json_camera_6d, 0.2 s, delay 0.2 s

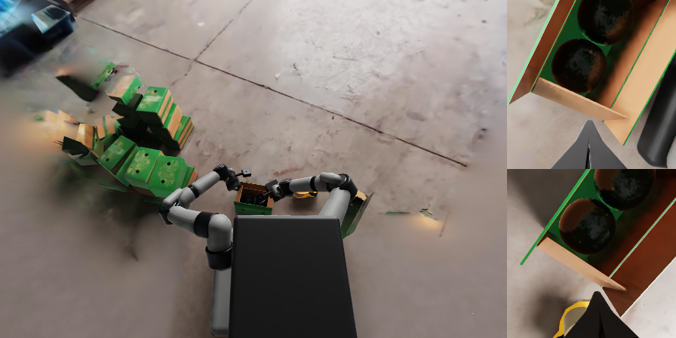R 95 137 1362, -17 33 93, -46 -86 22, 0. L -86 111 1382, 33 58 75, 30 68 -66, 0. Camera 1484, -1 -47 -88
{"right": {"position": [0.095, 0.137, 1.362], "rotation": [-0.870, 0.391, -0.300, -0.462, -0.860, 0.218], "gripper": 0.000}, "left": {"position": [-0.086, 0.111, 1.382], "rotation": [0.896, -0.440, -0.049, 0.300, 0.685, -0.664], "gripper": 0.000}}

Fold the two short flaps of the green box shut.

{"right": {"position": [0.088, 0.163, 1.408], "rotation": [-0.868, 0.388, -0.310, -0.464, -0.857, 0.225], "gripper": 0.000}, "left": {"position": [-0.072, 0.137, 1.424], "rotation": [0.899, -0.436, -0.049, 0.297, 0.687, -0.664], "gripper": 0.000}}
